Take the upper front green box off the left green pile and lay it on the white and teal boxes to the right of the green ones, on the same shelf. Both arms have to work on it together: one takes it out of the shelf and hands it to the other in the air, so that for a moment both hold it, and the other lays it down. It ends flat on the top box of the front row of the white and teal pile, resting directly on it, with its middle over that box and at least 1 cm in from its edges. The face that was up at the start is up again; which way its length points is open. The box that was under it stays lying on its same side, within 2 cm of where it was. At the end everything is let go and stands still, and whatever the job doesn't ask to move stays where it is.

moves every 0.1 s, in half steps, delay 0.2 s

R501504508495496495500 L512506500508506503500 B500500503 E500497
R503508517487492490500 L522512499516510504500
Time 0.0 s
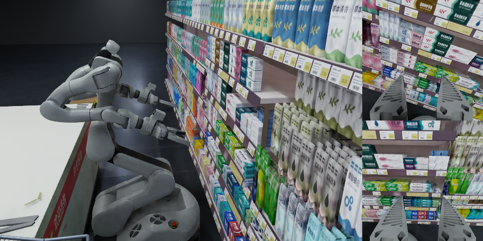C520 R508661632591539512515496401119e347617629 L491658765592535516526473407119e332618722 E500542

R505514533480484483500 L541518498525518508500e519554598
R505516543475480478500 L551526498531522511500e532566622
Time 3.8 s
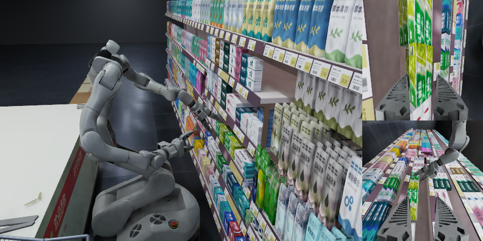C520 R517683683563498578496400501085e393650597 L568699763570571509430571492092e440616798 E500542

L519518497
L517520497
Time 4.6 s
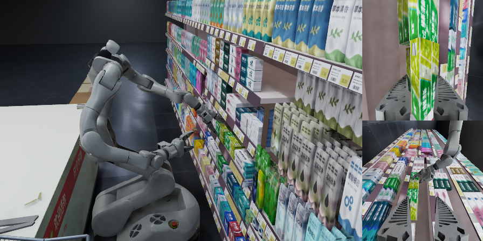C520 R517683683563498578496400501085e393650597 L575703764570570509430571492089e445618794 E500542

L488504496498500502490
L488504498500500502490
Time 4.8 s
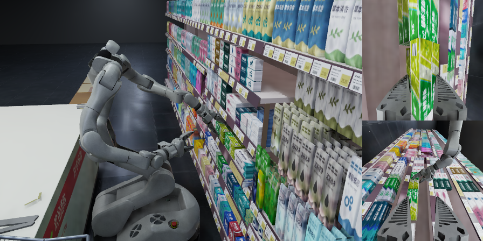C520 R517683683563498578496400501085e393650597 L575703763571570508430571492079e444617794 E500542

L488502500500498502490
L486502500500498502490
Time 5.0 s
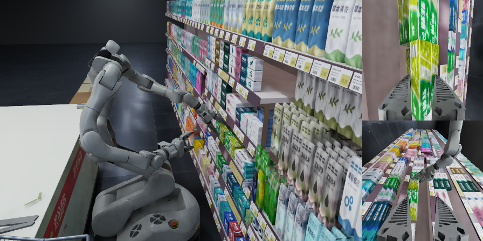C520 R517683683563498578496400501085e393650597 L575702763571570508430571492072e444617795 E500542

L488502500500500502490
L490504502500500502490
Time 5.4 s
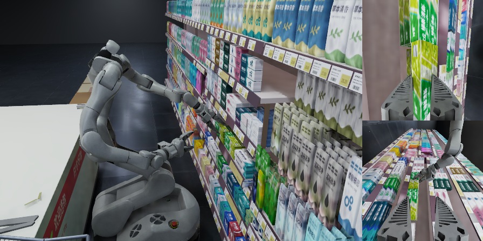C520 R517683683563498578496400501085e393650597 L573702763570571508430571492059e444617795 E500542

L494506499500500502495
L494506499500500502495
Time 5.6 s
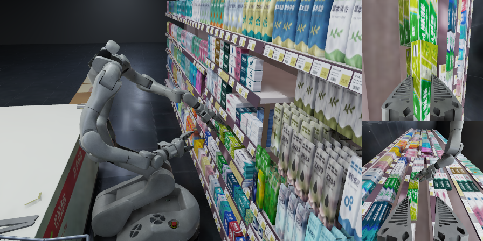C520 R517683683563498578496400501085e393650597 L573702763570571508430571492059e444617795 E500542

L494506499500500502495
L496504499500500500505
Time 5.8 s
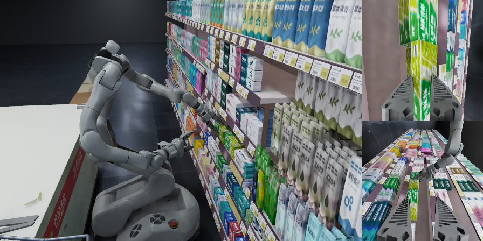C520 R517683683563498578496400501085e393650597 L573702763570571508430571492059e443617795 E500542

L496504499
L498504502
L498504502
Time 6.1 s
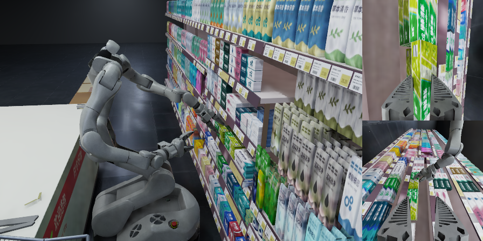C520 R517683683563498578496400501085e393650597 L573702763570571508430571492059e443617795 E500542

hold
L498498500
L496492499
L488486500
L484480500
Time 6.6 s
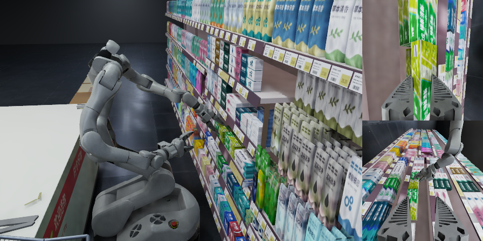C520 R517683683563498578496400501085e393650597 L572701763570571508429570492059e443617796 E500542

L472474498
L460472494
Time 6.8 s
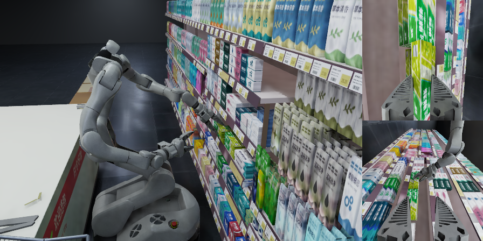C520 R517683683563498578496400501085e393650597 L570700762570571508429570492059e442616797 E500542

L446472484500504500500
L439470474500508500500
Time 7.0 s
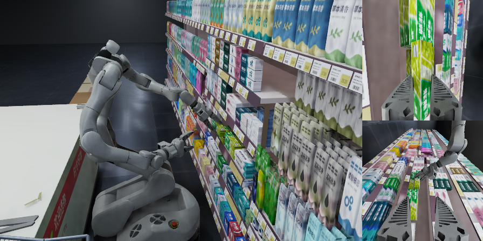C520 R517683683563498578496400501085e393650597 L565697761570571507429570492059e439615799 E500542

L439470462502520500500
L441472452502532500500
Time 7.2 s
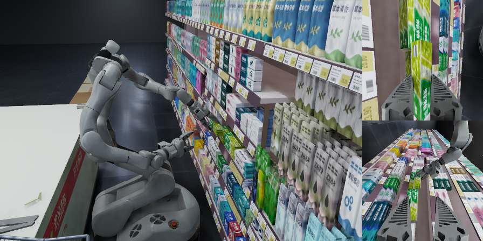C520 R517683683563498578496400501085e393650597 L558694757570572504429570495059e435613802 E500542

L446476441502536502500
L451480436502536502500
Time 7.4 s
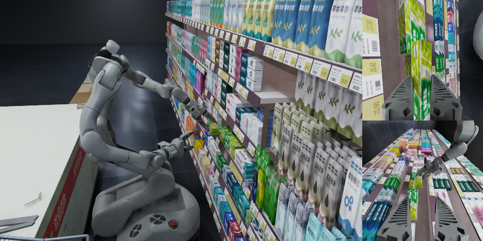C520 R517683683563498578496400501085e393650597 L554692753570572498428570502059e431610804 E500542

L461482427500536502500
L466484422500538502500
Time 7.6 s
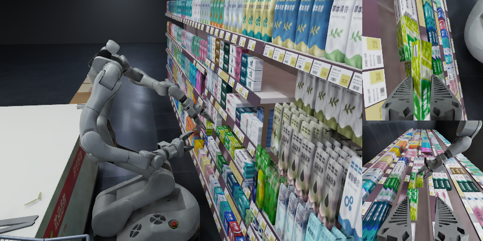C520 R517683683563498578496400501085e393650597 L547690744568573488429569514059e427606807 E500542

L474486417500538502500
L483484414500536500500
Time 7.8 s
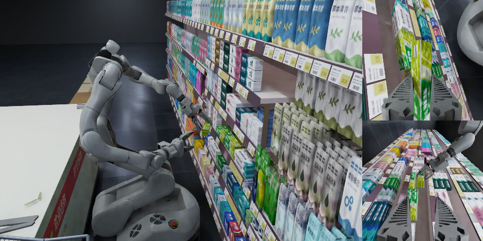C520 R517683683563498578496400501085e393650597 L544690738565573481430568521059e426604808 E500542

L493484414500536500500
L500486411500538500500
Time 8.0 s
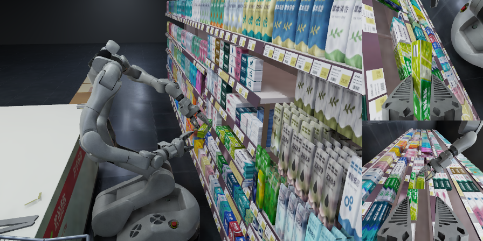C520 R517683683563498578496400501085e393650597 L541689727560574471433567532059e427603808 E500542

L508486424500532500500
L512488435500528500500
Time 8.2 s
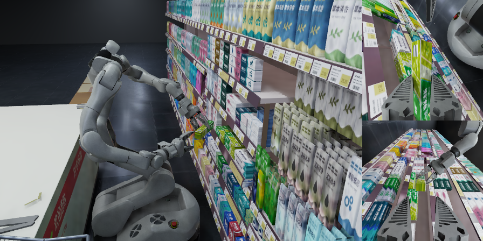C520 R517683683563498578496400501085e393650597 L540689721556575465436566539059e429604807 E500542

L516490450500516498500
L516490460501506496500
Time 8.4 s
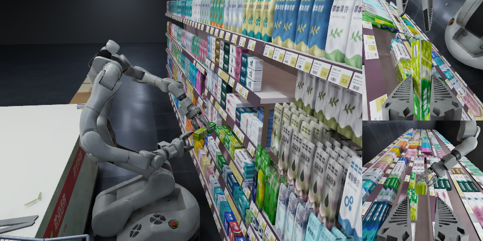C520 R517683683563498578496400501085e393650597 L540688714552575460439566545059e432605806 E500542

L510492475
L507492491
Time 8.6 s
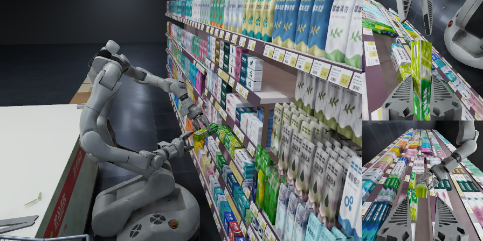C520 R517683683563498578496400501085e393650597 L541688710551575459441566547059e435607804 E500542

L506494499
L506494499
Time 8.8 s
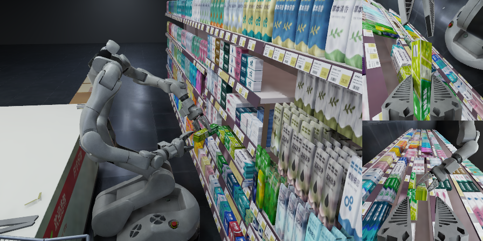C520 R517683683563498578496400501085e393650597 L541688709551575458441566547059e435608804 E500542

L506494499
L506494499
L504496501
L504496501
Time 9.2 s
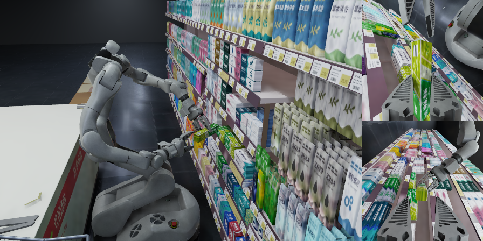C520 R517683683563498578496400501085e393650597 L542687709552575459442566547059e435608804 E500542

L502498500
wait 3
R512502512502500500500
R523502524504498503500
R535502534506498503495
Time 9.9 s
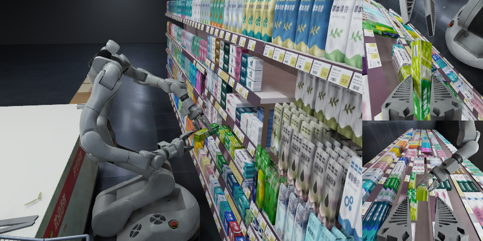C520 R517683684563498578496400501085e394650597 L542687709552575459442566547059e436607804 E500542

R535498538506500503495
R524496528
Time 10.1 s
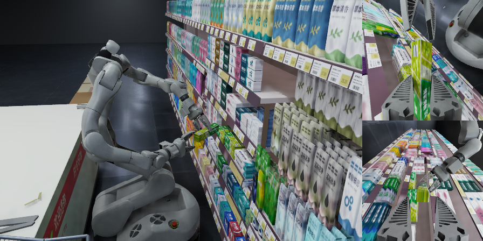C520 R521684687562498578497400500082e397652599 L542687709552575459442566547059e436607804 E500542

R521494523504500503492
R521498521502500502493
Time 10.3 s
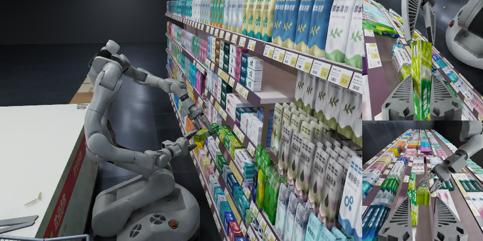C520 R523683691562498578498400499080e400654601 L542687709552575459442566547059e436607804 E500542

R519498519
R516498517
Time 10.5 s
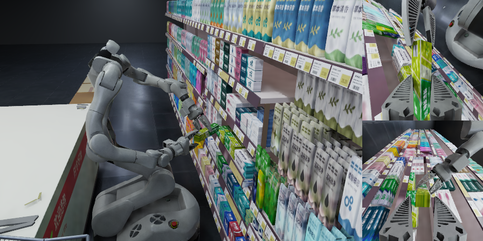C520 R525683693562498578499400498071e401654603 L542687709552575459442566547059e436607804 E500542

R512500512
R507500507
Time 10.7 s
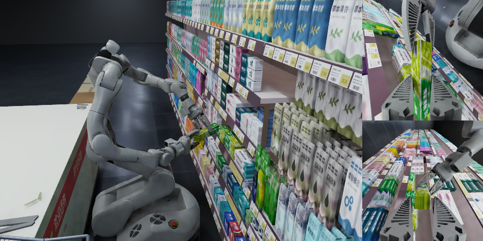C520 R527683695562498578499400498072e403655604 L542687709552575459442567547059e436607804 E500542

R507502507
R507502509
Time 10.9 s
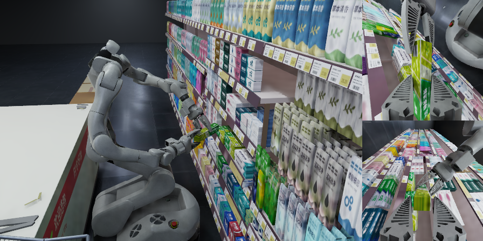C520 R528683695562497578499400498072e404656605 L542687709552575459442567547059e436607804 E500542

R507502509
R507502509
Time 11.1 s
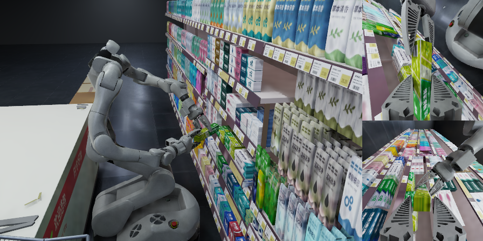C520 R528683696562497578499400498072e404656605 L542687709552575459442567547059e436608804 E500542

R507502509
R503502505502500500493
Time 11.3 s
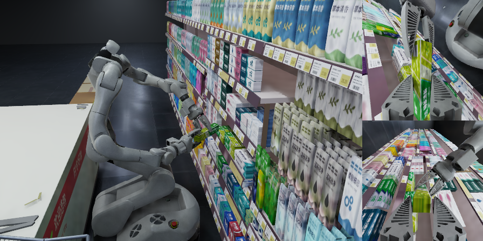C520 R529683697562497578499400498072e405656606 L542687709552575459442567547059e436608804 E500542

R500504502502500500493
R500502502500500500486
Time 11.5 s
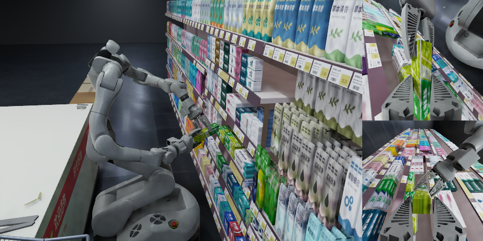C520 R529683697562497578499400497067e405656606 L542687709552575459442567547059e435608804 E500542

R498500502500500500486
R498498502500500500486
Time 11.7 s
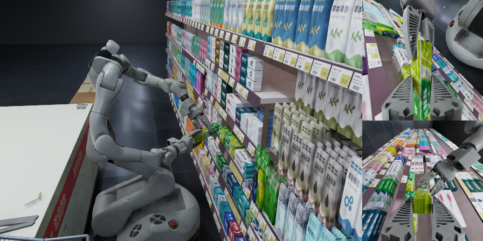C520 R529684697562497578499400498059e405656606 L542687709552575458442567547058e435607804 E500542

R498498502502500500486 L500500500500500502505
R498498502502500500486
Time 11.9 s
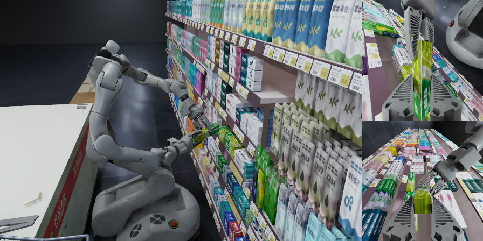C520 R530683697562498578499400498056e405656606 L542687709552575459442567547057e436608804 E500542

R498498502502500500493
R498498502500500500493
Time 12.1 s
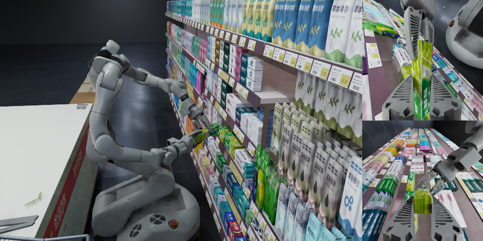C520 R530684697563497578499400498056e405656606 L542687709552575459442566547056e436608804 E500542

R498498500500500500493
hold
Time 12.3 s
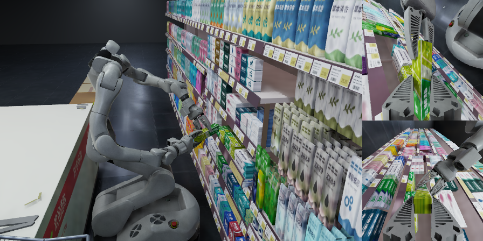C520 R529684697563497578499400498056e405656606 L542687709552575459442566547056e436607804 E500542

hold
hold
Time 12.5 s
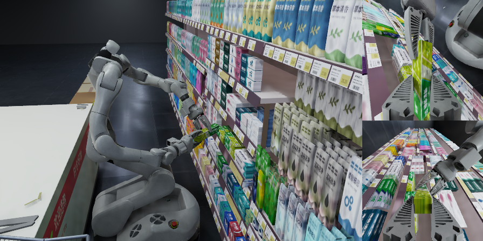C520 R529684697563497578499400498056e405656606 L542687709552575459441566547056e436607804 E500542

L500500500500500500519
L500500500500500500519
